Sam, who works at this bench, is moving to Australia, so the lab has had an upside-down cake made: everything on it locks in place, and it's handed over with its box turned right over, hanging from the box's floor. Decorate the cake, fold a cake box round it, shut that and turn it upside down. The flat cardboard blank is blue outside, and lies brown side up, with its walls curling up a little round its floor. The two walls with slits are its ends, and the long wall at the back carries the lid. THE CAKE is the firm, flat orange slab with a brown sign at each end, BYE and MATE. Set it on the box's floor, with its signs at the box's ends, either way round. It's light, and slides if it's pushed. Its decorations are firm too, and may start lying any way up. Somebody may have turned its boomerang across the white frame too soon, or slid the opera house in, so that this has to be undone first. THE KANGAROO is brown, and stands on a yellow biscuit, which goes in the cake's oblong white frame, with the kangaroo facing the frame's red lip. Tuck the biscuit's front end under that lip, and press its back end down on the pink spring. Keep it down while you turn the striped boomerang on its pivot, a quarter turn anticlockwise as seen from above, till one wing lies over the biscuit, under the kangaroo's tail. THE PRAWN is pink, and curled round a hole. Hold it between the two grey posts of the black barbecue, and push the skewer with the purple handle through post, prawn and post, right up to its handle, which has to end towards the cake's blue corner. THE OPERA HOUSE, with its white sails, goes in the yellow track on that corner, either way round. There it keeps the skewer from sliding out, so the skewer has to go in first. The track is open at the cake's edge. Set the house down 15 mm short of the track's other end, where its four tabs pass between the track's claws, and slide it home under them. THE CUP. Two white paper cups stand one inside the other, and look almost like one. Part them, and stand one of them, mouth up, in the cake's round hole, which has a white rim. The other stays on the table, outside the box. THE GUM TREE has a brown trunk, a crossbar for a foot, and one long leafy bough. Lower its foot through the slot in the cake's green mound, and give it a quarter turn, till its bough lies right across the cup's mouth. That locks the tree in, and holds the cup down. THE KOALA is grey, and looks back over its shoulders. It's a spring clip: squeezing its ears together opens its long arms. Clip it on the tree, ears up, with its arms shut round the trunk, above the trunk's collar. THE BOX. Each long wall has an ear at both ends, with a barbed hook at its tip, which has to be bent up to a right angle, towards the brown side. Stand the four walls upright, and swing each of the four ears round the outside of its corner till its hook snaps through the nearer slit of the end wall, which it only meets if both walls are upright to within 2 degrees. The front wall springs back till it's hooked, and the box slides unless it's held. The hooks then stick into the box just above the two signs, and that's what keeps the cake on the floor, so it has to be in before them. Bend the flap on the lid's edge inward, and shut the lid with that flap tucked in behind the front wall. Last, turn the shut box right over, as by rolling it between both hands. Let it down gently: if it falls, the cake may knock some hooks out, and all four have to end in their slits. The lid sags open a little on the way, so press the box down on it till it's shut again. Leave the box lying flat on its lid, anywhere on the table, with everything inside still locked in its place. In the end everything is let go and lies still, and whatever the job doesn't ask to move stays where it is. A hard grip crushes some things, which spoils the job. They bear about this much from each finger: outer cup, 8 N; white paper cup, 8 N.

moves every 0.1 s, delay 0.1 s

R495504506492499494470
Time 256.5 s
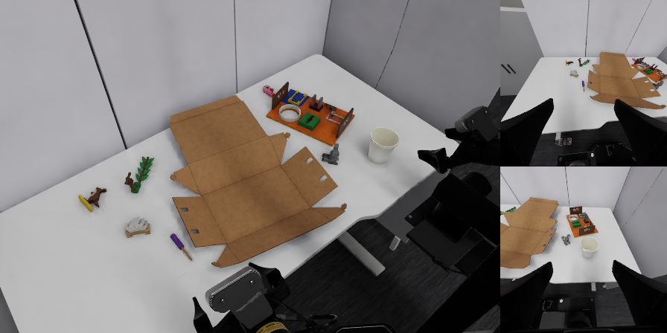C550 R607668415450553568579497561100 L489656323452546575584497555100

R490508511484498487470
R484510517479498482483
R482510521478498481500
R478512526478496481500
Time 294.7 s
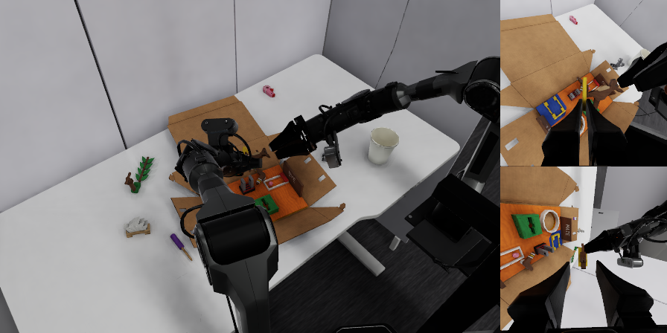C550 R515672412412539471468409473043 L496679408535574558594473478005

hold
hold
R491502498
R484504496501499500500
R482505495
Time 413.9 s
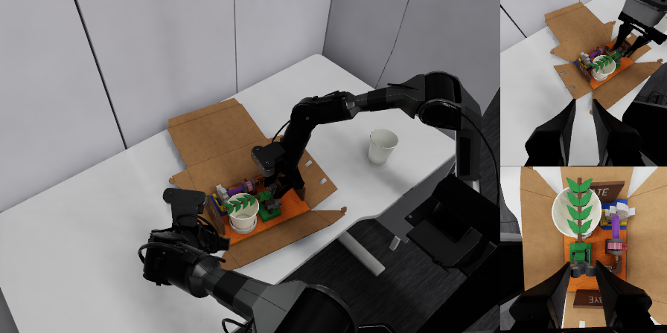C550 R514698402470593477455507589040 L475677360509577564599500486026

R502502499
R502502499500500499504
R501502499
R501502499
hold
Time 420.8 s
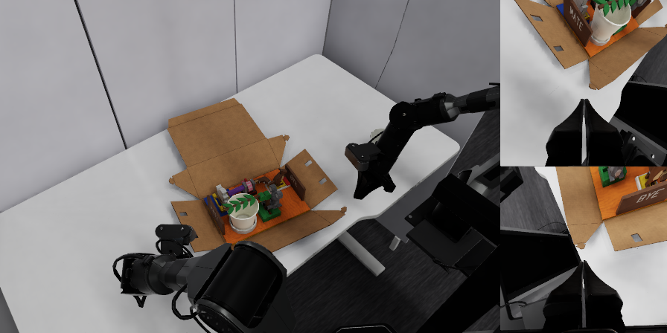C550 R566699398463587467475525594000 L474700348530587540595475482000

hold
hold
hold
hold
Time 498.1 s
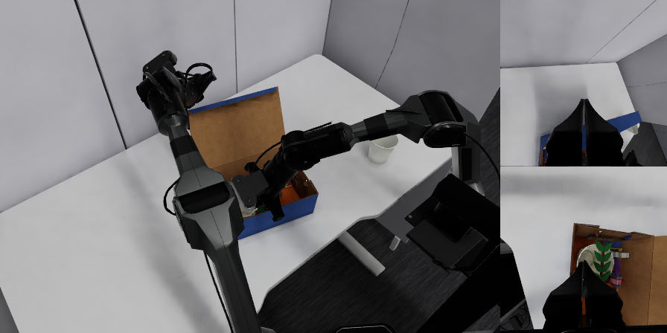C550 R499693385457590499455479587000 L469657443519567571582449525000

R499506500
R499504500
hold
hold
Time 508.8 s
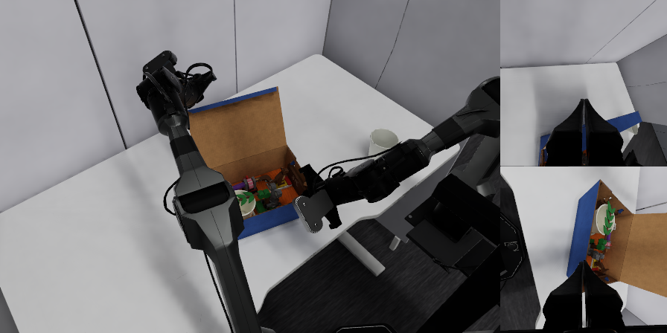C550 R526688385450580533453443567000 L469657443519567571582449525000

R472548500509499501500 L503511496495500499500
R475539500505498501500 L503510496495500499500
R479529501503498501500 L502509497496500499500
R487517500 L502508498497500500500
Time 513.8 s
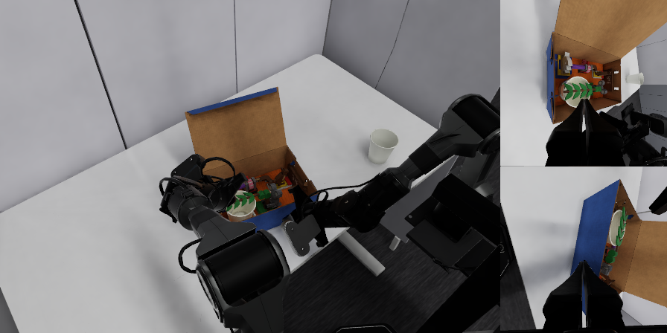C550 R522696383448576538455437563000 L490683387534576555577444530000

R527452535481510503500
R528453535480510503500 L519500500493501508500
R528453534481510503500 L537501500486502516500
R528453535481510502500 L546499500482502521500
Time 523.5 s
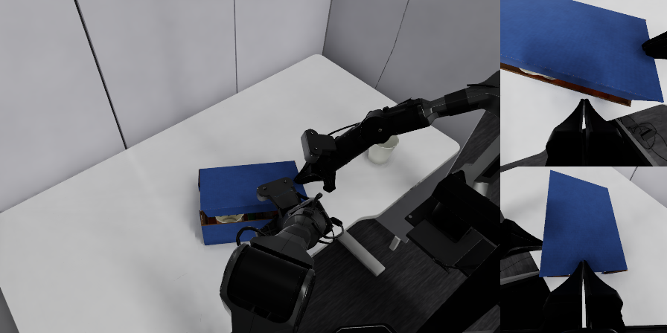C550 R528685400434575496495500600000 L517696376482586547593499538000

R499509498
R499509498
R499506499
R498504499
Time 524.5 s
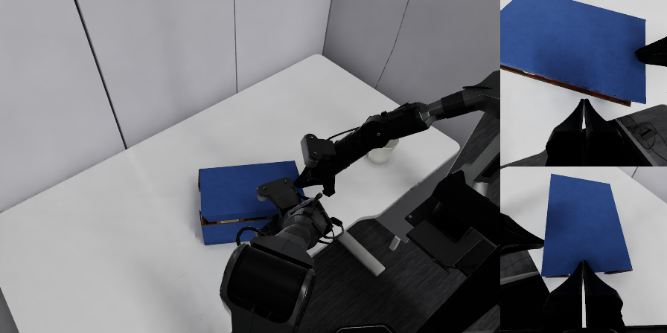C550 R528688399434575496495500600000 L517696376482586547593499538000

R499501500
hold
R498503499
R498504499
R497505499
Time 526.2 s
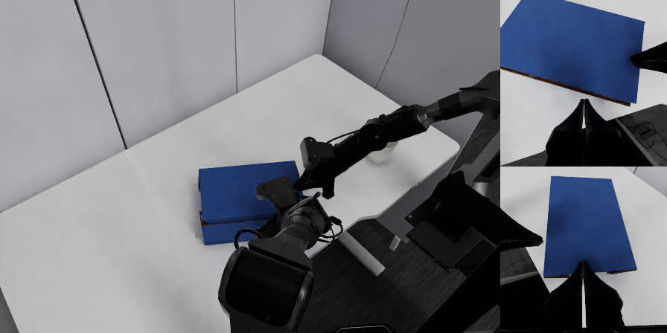C550 R529690398436577495497504600000 L515693376483587547592498539000

R501476503487517502500 L477472509501491482500
R492475509488519506500 L473486510502490479500
R488474510488520508500 L472489514504490477500
R488474510486523508500 L470490518505488475500
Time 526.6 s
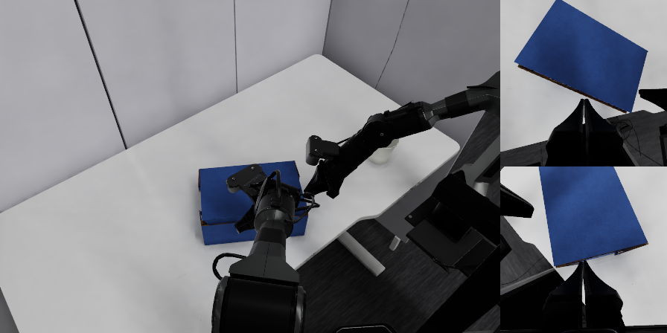C550 R535691396443582491514520597000 L506686376493590543584482550000

R488474509484526508500 L466490520506487474500
R489474509482528508500 L463492521506486473500
R490475509481529507500 L462495518504486472500
R490476509481529507500 L462496517504486471500
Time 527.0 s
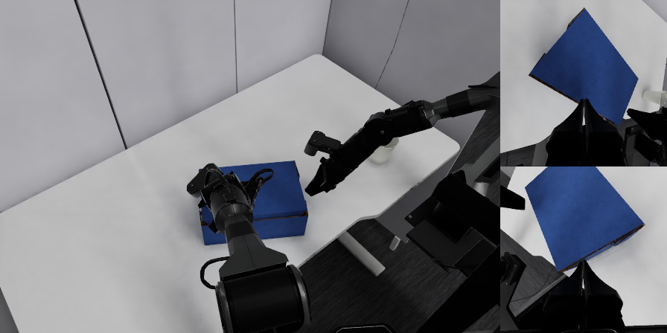C550 R535690396443581491538536585000 L494685380512587547565457562000

R491476509480529506500 L461496517504486471500
R491477509480530506500 L462497517504486472500
R491477509480530505500 L462497517503486472500
R491477509481530505500 L466500515502487474500
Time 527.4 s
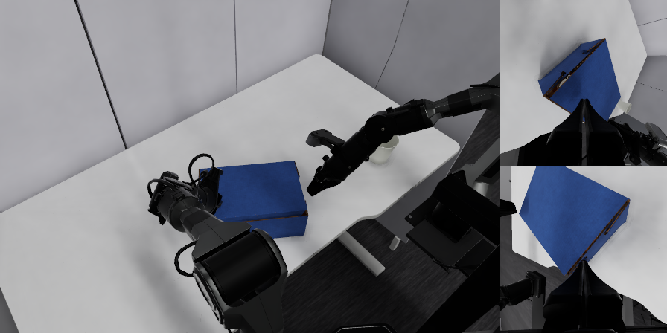C550 R536690396443581489561551560000 L481685385530579553536439570000

R491477510481530505500 L468503513501488476500
R491477510481529505500 L471511512499489478500
R492478509480529505500 L472518512497489478500
R492478509480530505500 L478535510492491481500
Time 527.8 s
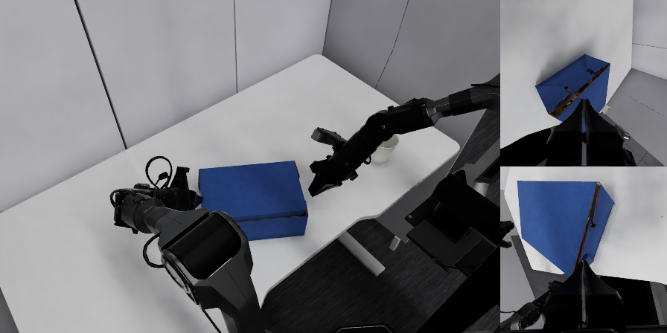C550 R537690396443582488579558522000 L469689388543569558506434575000

R492478509480530504500 L484547507489493484500
R492478510481530504500 L491559505486496488500
R492478510481529504500 L496564503485498490500
R492479510481529503500 L498545502489499494500
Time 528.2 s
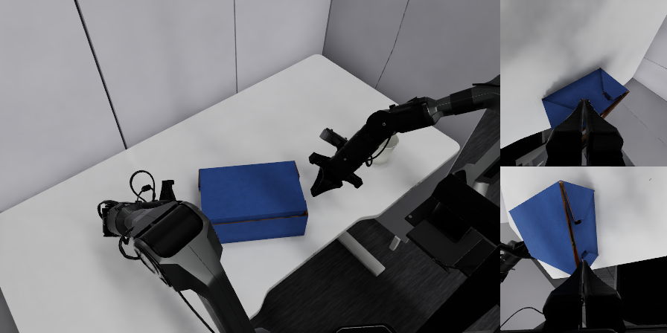C550 R538689395444581486583555489000 L466703389550569553491444582000

R492479510481529503500 L499524502494500498500
R492479510481530503500 L499507503
R492479510481530503500 L498502504
R493479510480530502500 L498502503
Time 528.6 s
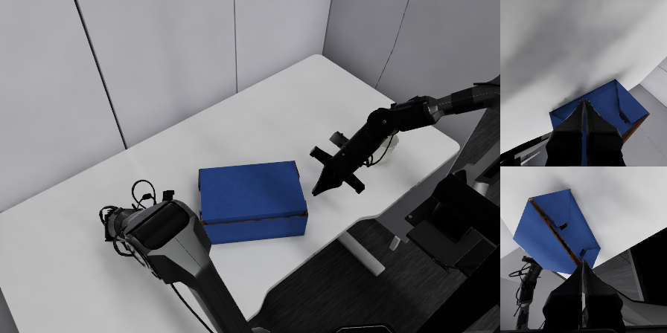C550 R538689395444581484577544454000 L466711389553570549487450586000

R493480510480529502500 L499502503
R493480509480529502500 L499502502
R493481509481529502500 L500502501
R493482510482528501500
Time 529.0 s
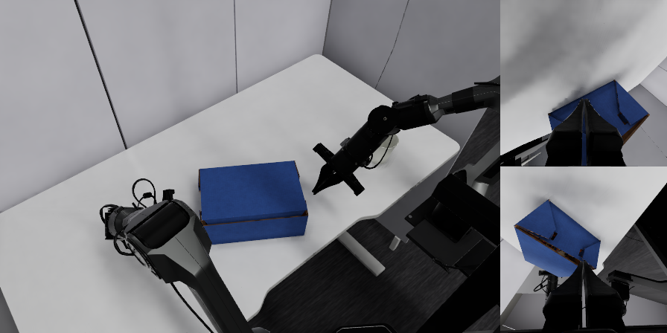C550 R539689395444581482562525425000 L466712389552570548488450586000

R493483510483526501500
R493486510485524501500
R492489510486523501500
R492495510487523499500
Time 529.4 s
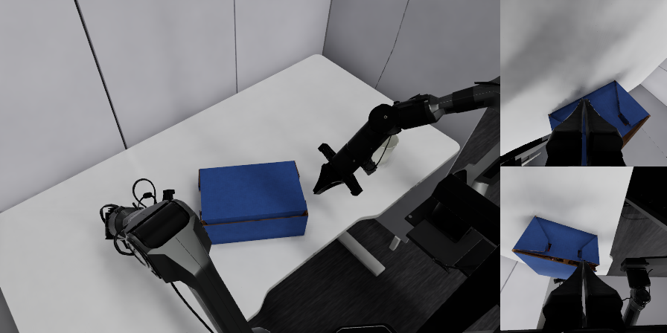C550 R540689395445581479542505409000 L466712390552571548489450586000

R492501510486523497500
R492520511488521494500
R492534512491519492500
R491547513496513491500
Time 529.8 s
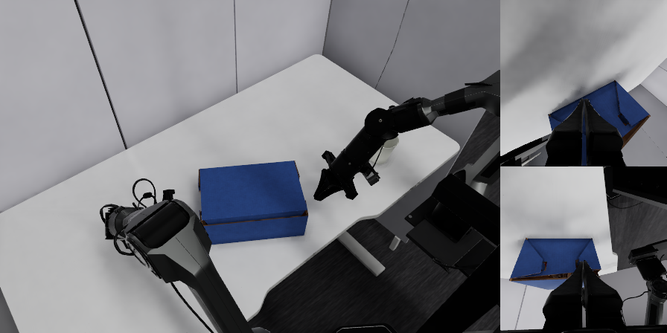C550 R542698394451584474521483404000 L466712390552571548489450586000

R489553514500509491500
R488533514502505496500
R487511513504504501500
R487495512504504504500
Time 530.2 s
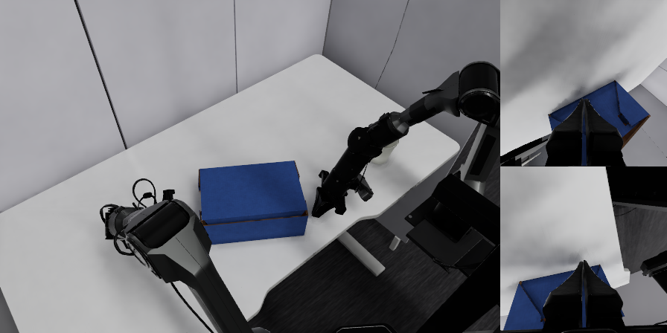C550 R542713395460588474514478404000 L466712390552571548489450586000

R486490513505504505500
R486490513504504505500
R486490513504504505500
R488491511504503504500
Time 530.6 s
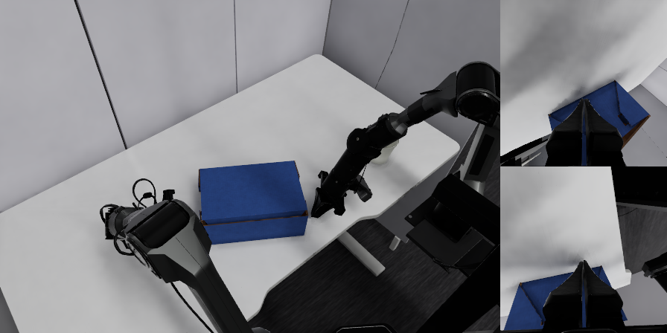C550 R541714395460588475514479403000 L466712390552571548489450586000

R491492507503502503500
R495494504501501502500
R498496502
R500498500
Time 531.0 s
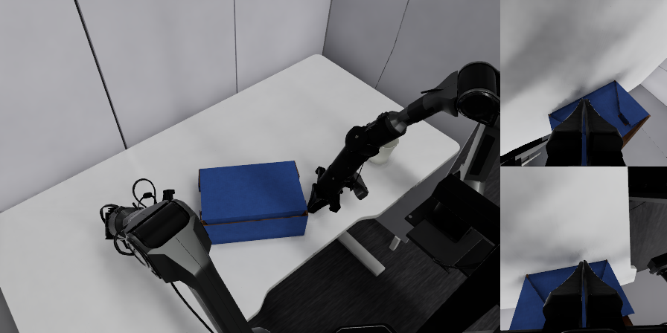C550 R539712398457588478511481402000 L466712390552571548489450586000

R500499500
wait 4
R495504500500500500500 L505504502
R490508501501500501500 L510509503
R488508501 L512508503
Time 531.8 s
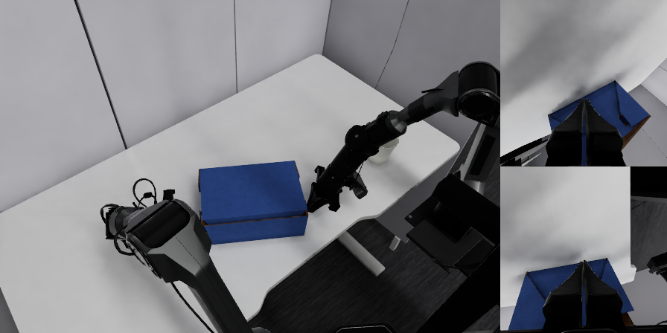C550 R537712398456587478513482402000 L466713390552571548489450586000

R489508501 L513506501
R493506500 L509503500
R496505500 L506501500
R497504500 L508499500501501498500
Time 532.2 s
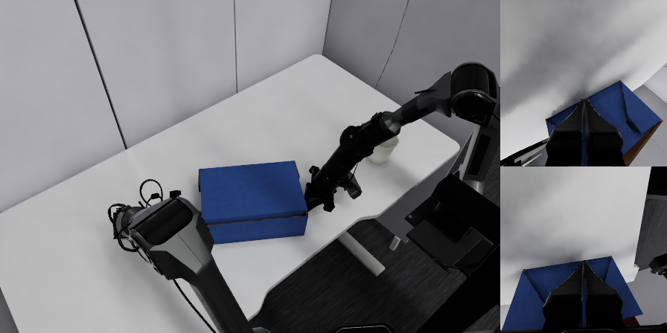C550 R535712398455587479514483402000 L469714390552571547490451586000

R495503500500502500500 L512498500501502497500
R493501501500502501500 L521496498501504495500
R491500502501502501500 L528495497500506493500
R489499502501503502500 L531493496500507491500
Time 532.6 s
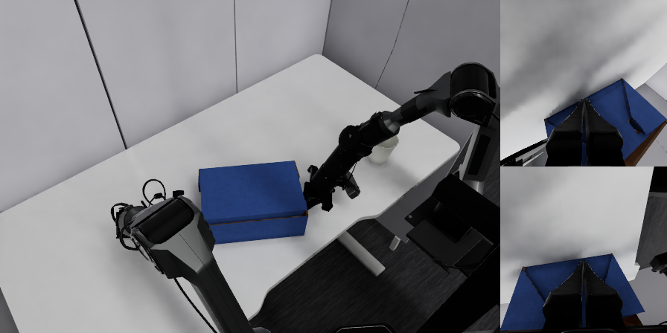C550 R533711398454586479513483402000 L471715390553571546491451586000

R489499502501503502500 L532492496500507491500
R488498502501503502500 L536491495500508489500
R488498501501503502500 L536491495500508489500
R486497502501503502500 L539490494500509489500
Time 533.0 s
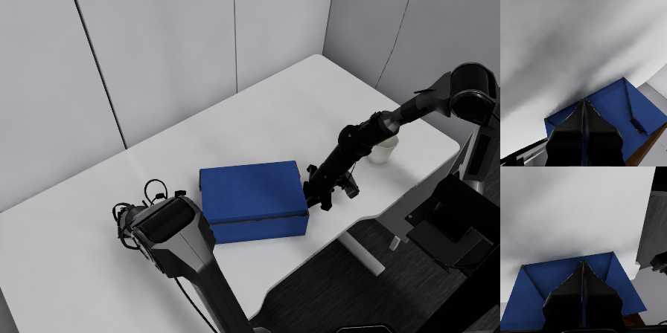C550 R533711399454586479513483402000 L472715390554571546491451587000

R485496502501503503500 L542490494500510488500
R484495502501503503500 L544489494500511487500
R483494502502502504500 L546488494500512487500
R482493503502503504500 L549487494500512486500
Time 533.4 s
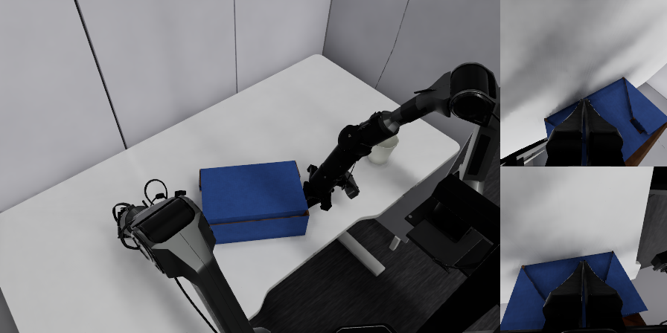C550 R533711398454586479512483402000 L472715390554571546491451587000

R481493503502503505500 L552487493499513485500
R481493503502503505500 L552486493500513485500
R481493503502503505500 L551486493500513485500
R481493503502503504500 L551486493500513485500
R481493503502503504500 L551486493500513485500
R481493503502503504500 L551486493500513485500
R481492503502503505500 L551486493500513485500
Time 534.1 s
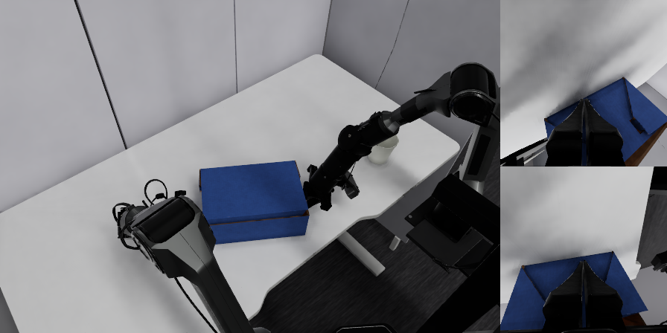C550 R533711398454586479512482402000 L472715390554571546491451587000

R481493503502503505500 L552486493500513485500
R481493503502502505500 L552486493500513485500
R481493503502503505500 L551486493500513485500
R481493503502503505500 L551486493500513485500
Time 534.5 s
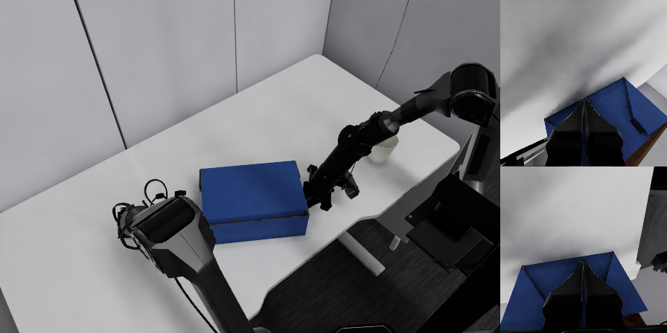C550 R533711398454586479512483402000 L472715390554571546491451587000

R484487504507499508500 L555479490501510484500
R486481504512494511500 L558473487501507483500
R489475505516490514500 L560467485502505483500
R489469505518489516500 L560463485503503482500
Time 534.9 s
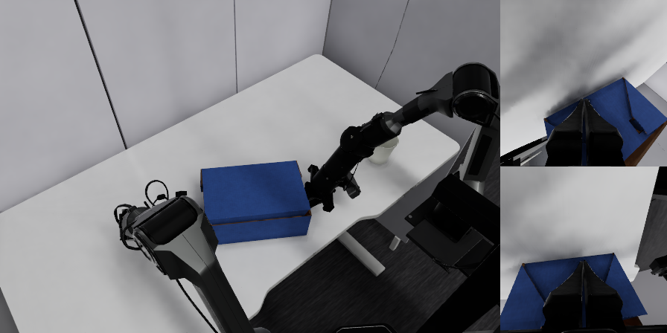C550 R535712399453586481517488402000 L473713389553570548488451586000

R486463506518487519500 L558462486504501483500
R483459506517485521500 L557463486505499484500
R482456507515480524500 L559463484506496484500
R482454506514477526500 L562462483506494484500
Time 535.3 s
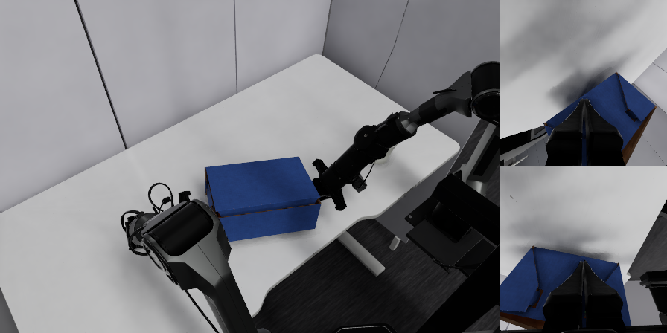C550 R538707401446583489532508406000 L478706386549567556477449583000

R483453503512473527500 L563461483507493485500
R484452496511470527500 L563460484508492485500
R487452489509469527500 L563461487509493486500
R490452482507468526500 L562460489509495487500
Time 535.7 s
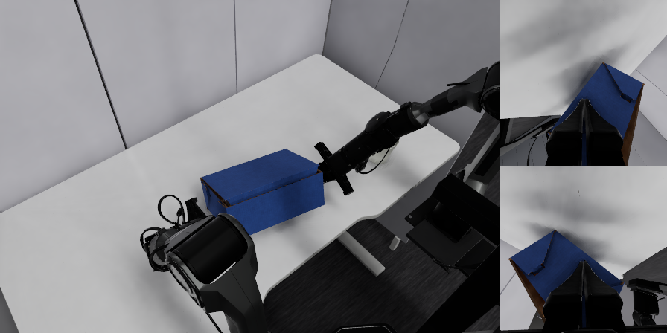C550 R538700410434574490548532418000 L485699379538565566458448574000

R497453477504474523500 L561460494508501488500
R505454472501480519500 L562460498508507488500
R508460469496485512500 L558464500503509487500
R509467468492487506500 L555468500499510486500
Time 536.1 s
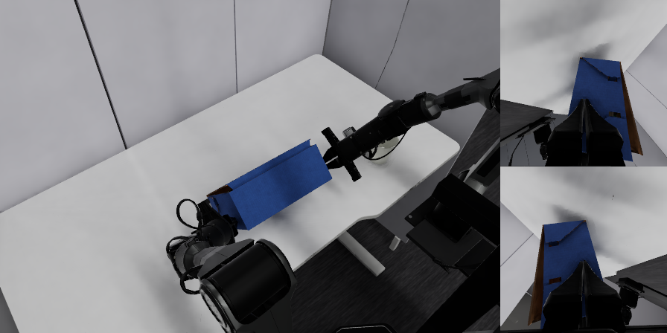C550 R541692414425566489553548430000 L492692377530563572449447568000

R506474469486489498500 L549474499492509484500
R504478470482491492500 L544478499487509484500
R502480472480493489500 L540479499484508483500
R502483473480494487500 L539481498482507483500
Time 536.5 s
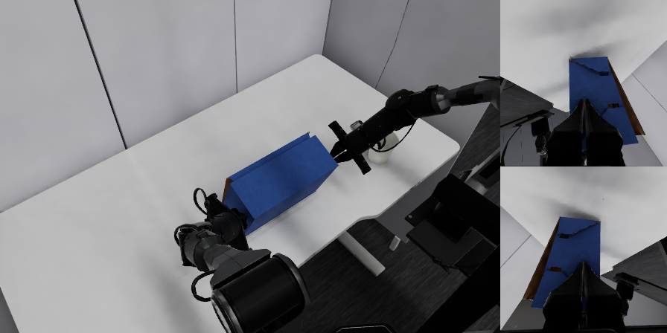C550 R546688414430570484556540427000 L497689376533569564443460572000

R500485474480495487500 L537483498482507483500
R497488476480495486500 L535486499482507482500
R495491477479496486500 L533487500482506482500
R494491479479497487500 L531486502483505482500
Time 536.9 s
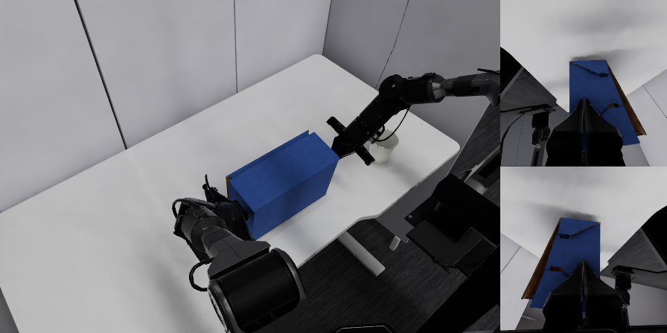C550 R548685414442577475560520423000 L499687376538578550440480577000

R494495479482497490500 L530489502486504484500
R493499479485497493500 L529493502490504486500
R492501479489497497500 L527495502495504489500
R490500481491497499500 L525495503498504491500
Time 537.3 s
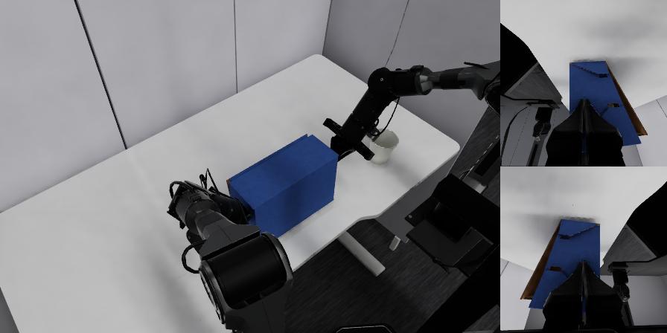C550 R549687414453581466561502421000 L500689376545581537439498579000

R489497481492497502500 L523493504500503492500
R488494481493497503500 L522492504500503493500
R488492481493498503500 L521490504501503493500
R488491481493498503500 L521490505501503493500
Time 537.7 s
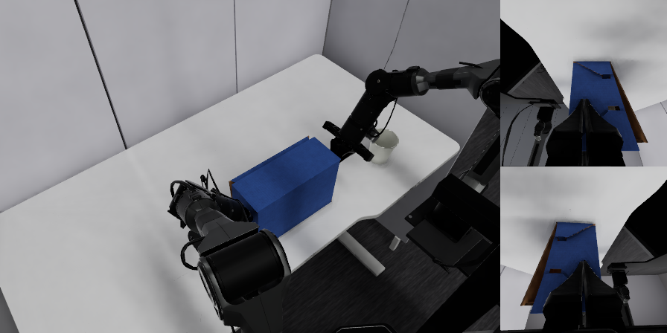C550 R550689414455582464562499421000 L501690375546581535439500579000

R488492481493498503500 L521490505501503493500
R488492481493498503500 L521490505501503493500
R488491481493497504500 L521490505501503493500
R488491481493498504500 L521490505502503493500
R492493486494498503500 L515491502501502494500
R497494491495498502500 L509493499501502495500
R501495495496499502500 L504494497501501496500
